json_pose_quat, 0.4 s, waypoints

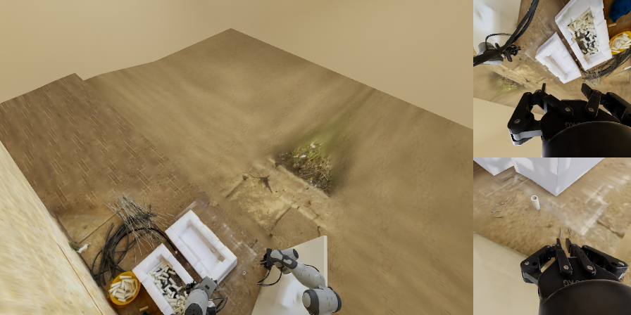R 575 -159 50, 7 64 -76, 99 -11 -1, 18. L 348 233 689, 50 0 -87, -3 100 -1, 87. Camera 81 79 2026, 63 -5 -78, -7 -100 0
{"right": {"position": [0.575, -0.159, 0.050], "rotation": [0.231, -0.702, -0.625, -0.254], "gripper": 0.018}, "left": {"position": [0.348, 0.233, 0.689], "rotation": [0.257, -0.017, 0.966, -0.002], "gripper": 0.087}}

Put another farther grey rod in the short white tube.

{"right": {"position": [0.580, -0.125, 0.035], "rotation": [0.231, -0.702, -0.624, -0.254]}, "left": {"gripper": 0.088}}
